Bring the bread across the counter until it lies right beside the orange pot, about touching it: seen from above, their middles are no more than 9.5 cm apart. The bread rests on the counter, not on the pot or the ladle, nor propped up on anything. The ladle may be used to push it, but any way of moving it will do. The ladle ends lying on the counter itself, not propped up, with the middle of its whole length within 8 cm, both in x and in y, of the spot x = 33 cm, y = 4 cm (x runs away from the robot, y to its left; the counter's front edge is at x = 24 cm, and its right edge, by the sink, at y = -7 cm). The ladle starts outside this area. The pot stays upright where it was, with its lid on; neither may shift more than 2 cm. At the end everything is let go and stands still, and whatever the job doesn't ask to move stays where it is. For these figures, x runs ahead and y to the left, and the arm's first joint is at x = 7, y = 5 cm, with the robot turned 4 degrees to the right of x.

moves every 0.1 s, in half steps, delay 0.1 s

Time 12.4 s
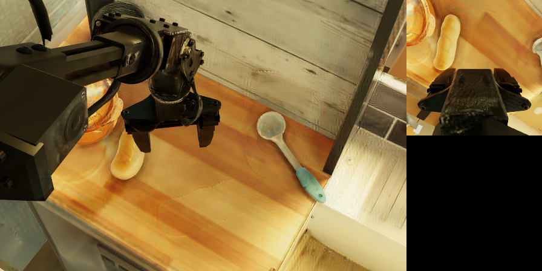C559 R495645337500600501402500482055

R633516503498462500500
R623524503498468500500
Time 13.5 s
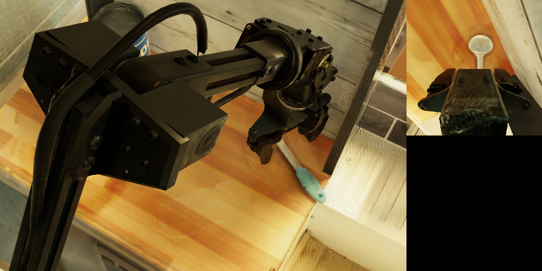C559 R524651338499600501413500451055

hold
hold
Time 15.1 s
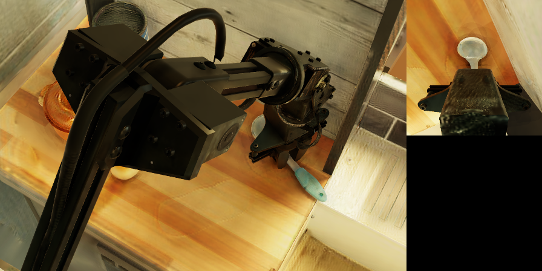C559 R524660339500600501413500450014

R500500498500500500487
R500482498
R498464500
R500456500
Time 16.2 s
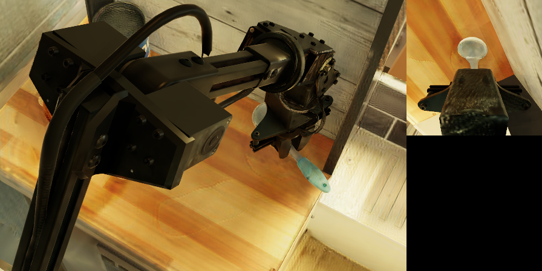C559 R524653338499600500413499451014

R500496502
hold
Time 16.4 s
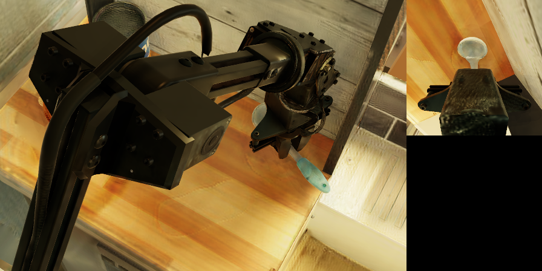C559 R524652338499600500413499450014

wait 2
R483500492
R468500484500504500490
R438502472500506500490
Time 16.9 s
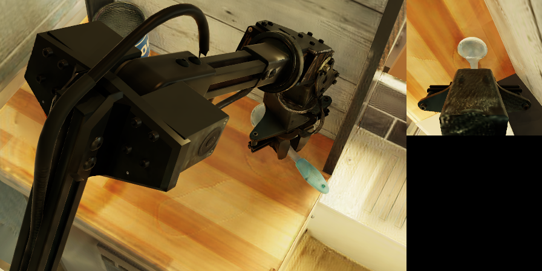C559 R523652337499600500413499451014

R415506464502508498490
R400512462502506498490
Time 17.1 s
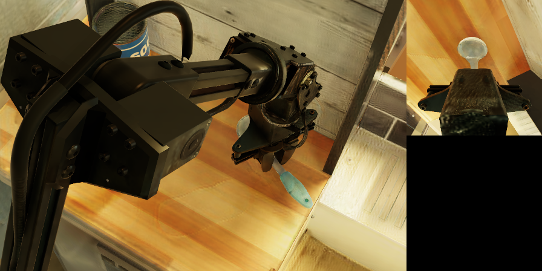C559 R517652333499600499411499454014

R398518462502506500490
R424526471
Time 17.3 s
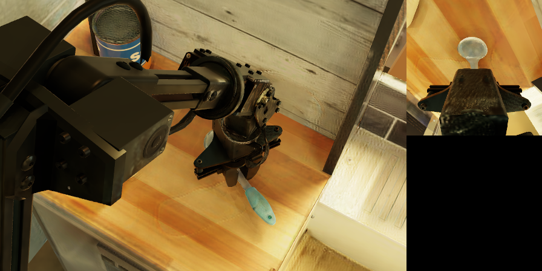C559 R507654328500600500410500457014

R449528482500502500490
R473526493
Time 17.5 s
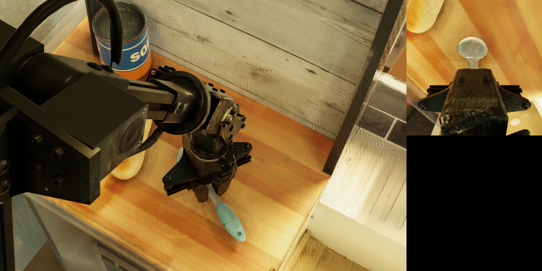C559 R501656326500600500409500458014

R485524496
R494514499498500500518
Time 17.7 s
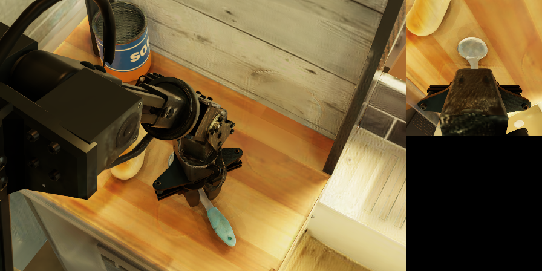C559 R499658326501600501409501458014

R494510497498502500518
R494506501500500500514
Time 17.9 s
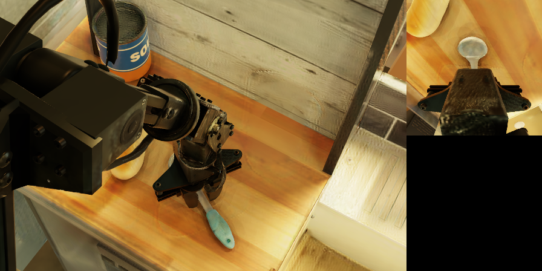C559 R499658326501600501409501459023

R494506501
R494506499
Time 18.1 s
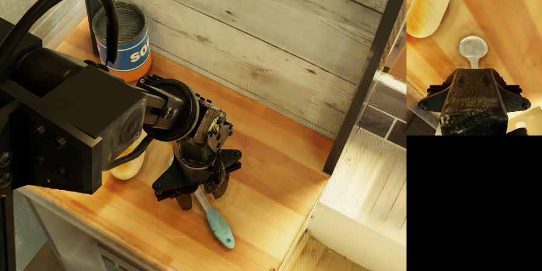C559 R499659326501600501409501459030

R494506499
R496504499
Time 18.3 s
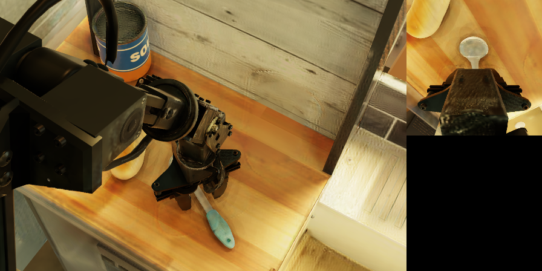C559 R498659325501600501409501459030

R498504500
hold
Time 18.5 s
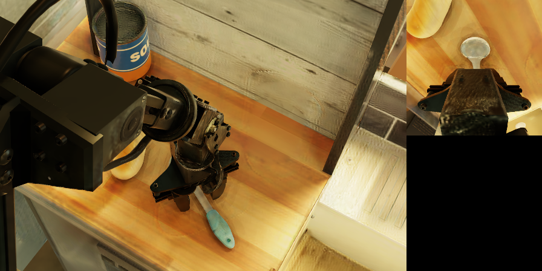C559 R498659325501600501409501458030

hold
hold
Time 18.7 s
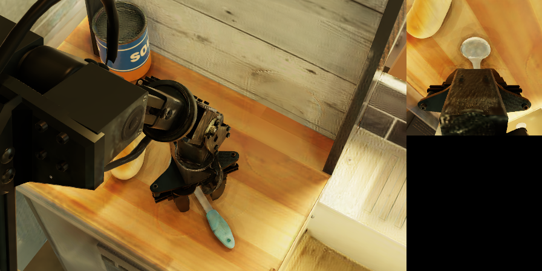C559 R498659325501600501409501459030

hold
R500476500
R500454500
R500418500500500500526
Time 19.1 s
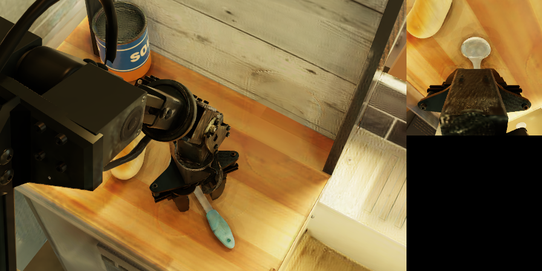C559 R498658325500600500409500459030

R502390504502500500526
R505402509506500497514
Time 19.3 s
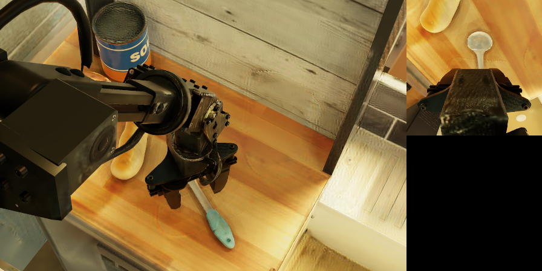C559 R497650324498600497409497459048

R507426511505500495500
R505460505
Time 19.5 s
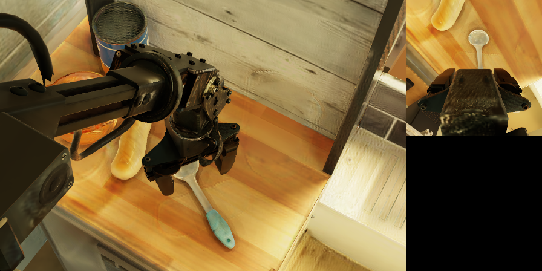C559 R497642324499600498409498459055

R503482506
R501492504
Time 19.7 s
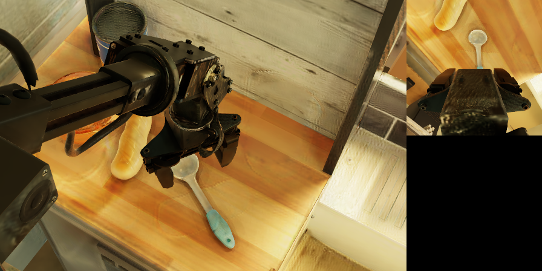C559 R497639324499600499409499459055

R502492504
R502492504
R501494504
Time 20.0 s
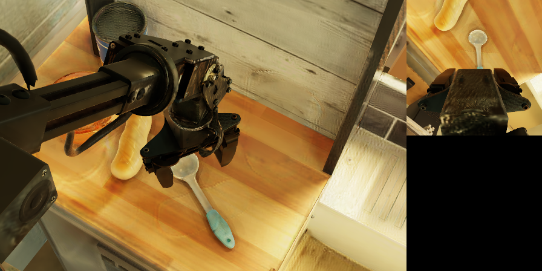C559 R497639324499600499409499459055

R502494504
hold
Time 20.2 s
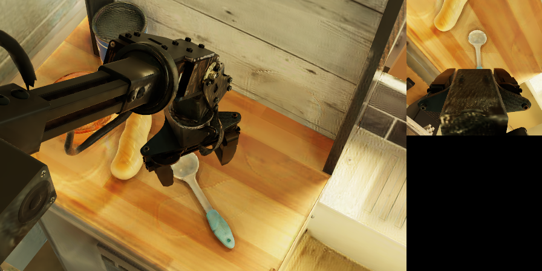C559 R497638325500600499409499459055

hold
hold
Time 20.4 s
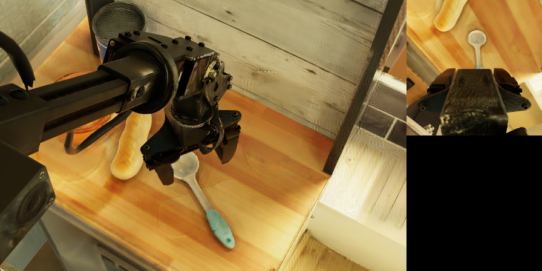C559 R497638325500600499409500459055

hold
hold
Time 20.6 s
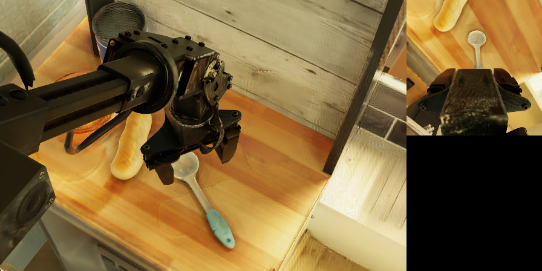C559 R497638325500600499409500459055

hold
hold
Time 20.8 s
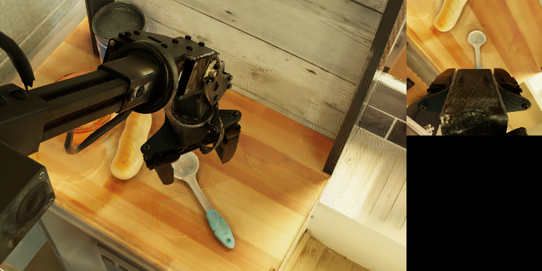C559 R498638325500600499409500459055

hold
hold
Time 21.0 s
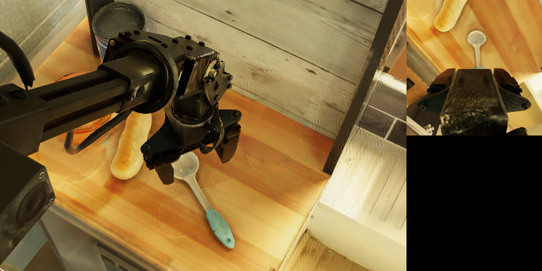C559 R498638325500600499409500459055

hold
hold
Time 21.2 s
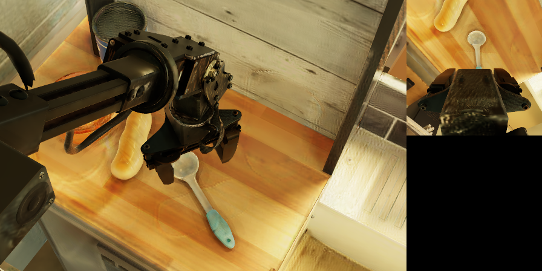C559 R498638325500600499409500459055

hold
hold
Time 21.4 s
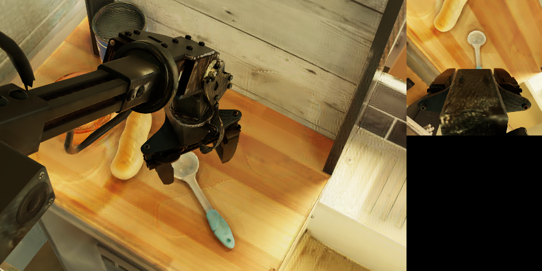C559 R498638325500600499409500459055

hold
hold
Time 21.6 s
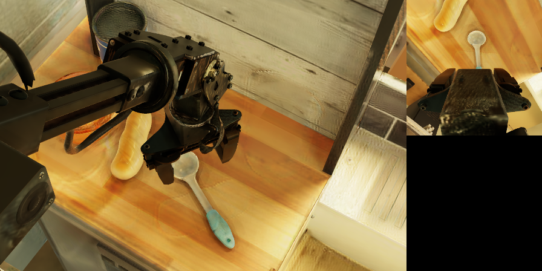C559 R498638325500600499409500459055

done
